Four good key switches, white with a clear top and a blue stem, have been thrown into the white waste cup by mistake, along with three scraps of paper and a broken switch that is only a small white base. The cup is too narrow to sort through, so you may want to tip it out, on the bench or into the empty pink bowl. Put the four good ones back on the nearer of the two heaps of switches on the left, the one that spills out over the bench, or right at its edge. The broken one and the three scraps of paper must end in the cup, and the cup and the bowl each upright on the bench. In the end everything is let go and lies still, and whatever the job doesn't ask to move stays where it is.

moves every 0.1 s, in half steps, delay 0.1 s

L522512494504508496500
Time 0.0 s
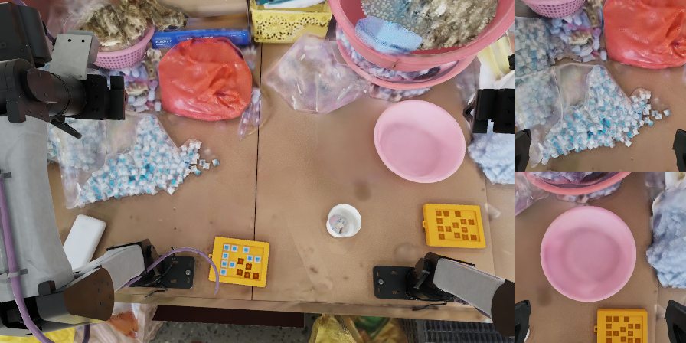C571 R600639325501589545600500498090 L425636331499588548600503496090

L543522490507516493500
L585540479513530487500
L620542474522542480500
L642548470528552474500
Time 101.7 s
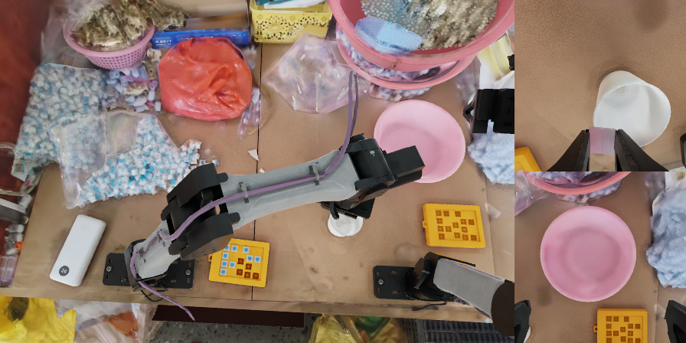C571 R600639325501589545600500498090 L543681292506600502595495471015

L512534477493470517500
L493532489493480517500
L486534495495488516500
L488534497495494514500
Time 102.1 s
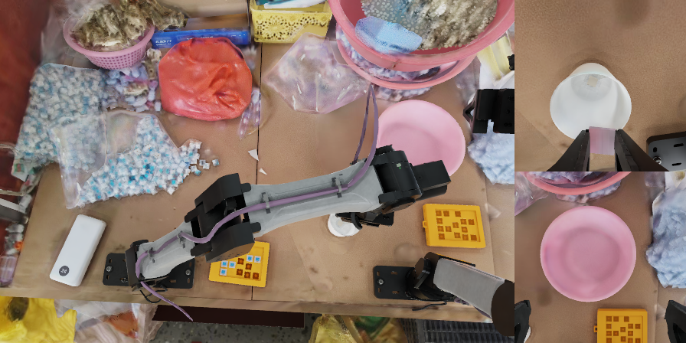C571 R600639325501589545600500498090 L545681289503600501598497482015

L492536499495496512500
L492536499495498510500
L494536499497498510500
L496536498497498510500
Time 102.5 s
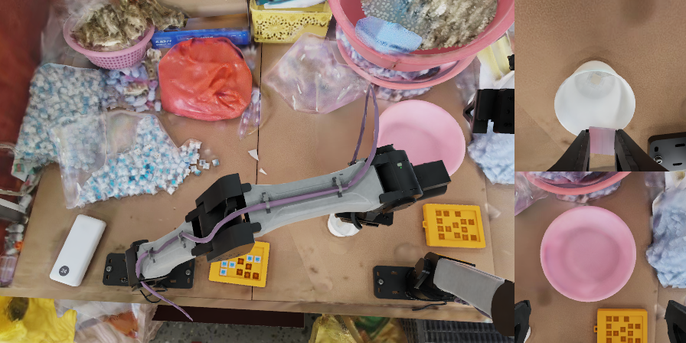C571 R600639325501589545600500498090 L545681289502600500598498483015

L496536498497498510500
L494536499497500510500
L494536501497500510500
L494536501497500510500
L496536498497500510500
L492562499497500510500
L488590501497500510500
L486616501497500510500
L496616502
L509600507
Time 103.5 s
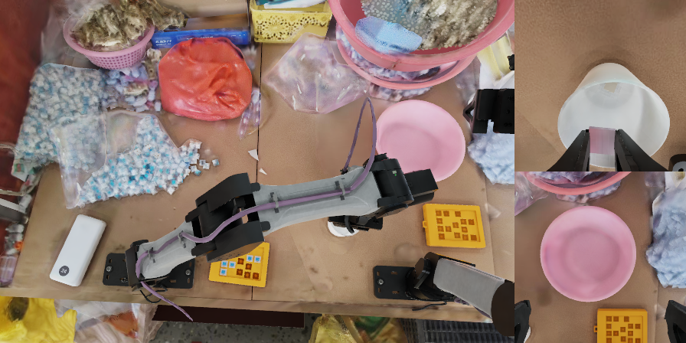C571 R600639325501589545600500498090 L542694288495600499598504483015

L515590507
L511568507
L504552506
L500542504498500502514
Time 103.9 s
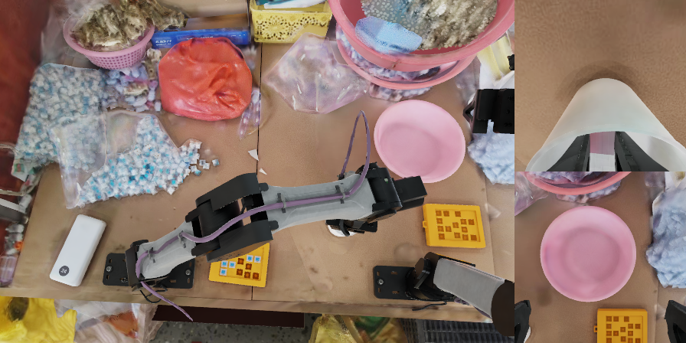C571 R600639325501589545600500498090 L544700288500600500599500483015

L492542503497500506509
L488542501497500508500
L488540501497500508500
L486540501497500508500
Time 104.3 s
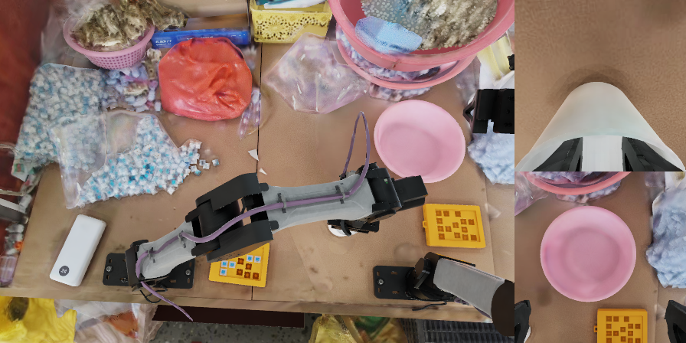C571 R600639325501589545600500498090 L545700289502600500598498483024

L486540501497500508500
L484540499497500510500
L486508501497500508500
L486478501497500508500
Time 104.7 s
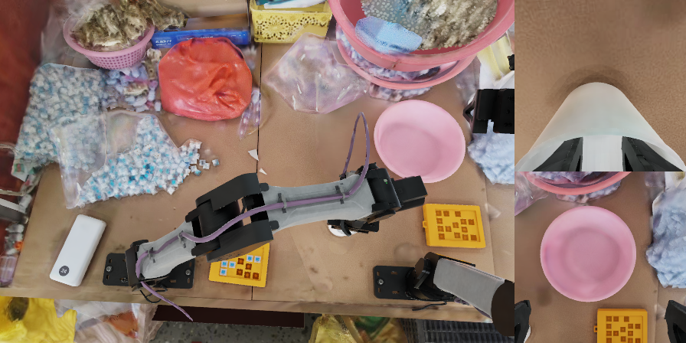C571 R600639325501589545600500498090 L545700289502600500598498483024

L486424501497500508500
L488378501497500508500
L467376515497500508500
L440400525495500514500
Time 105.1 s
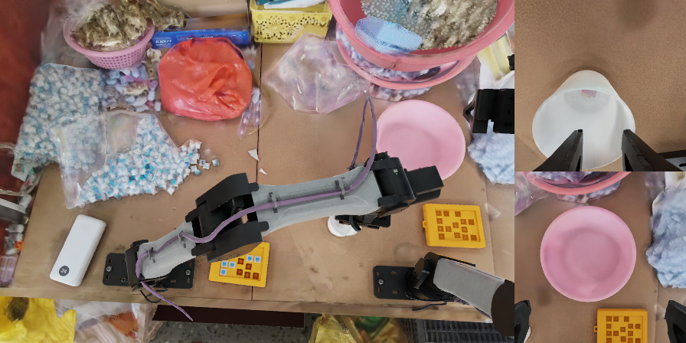C571 R600639325501589545600500498090 L549681290508600502598493483024

L396470549492494523500
L380502572494488521500
L367524594495476512505
L375534609496470504505
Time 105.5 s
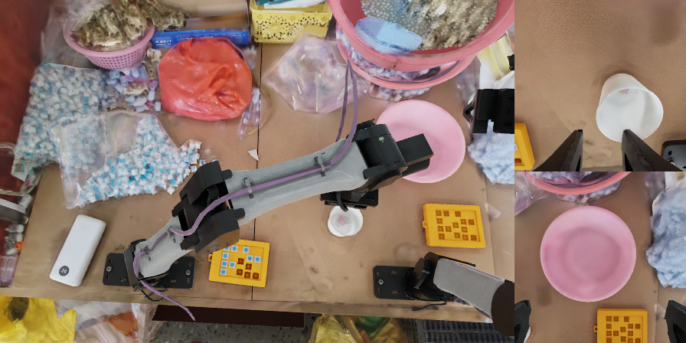C571 R600639325501589545600500498090 L531677299497600499600503491026

L383542616500466498506
L390548620502464496500
L390552618502464496506
L392552618501464494500
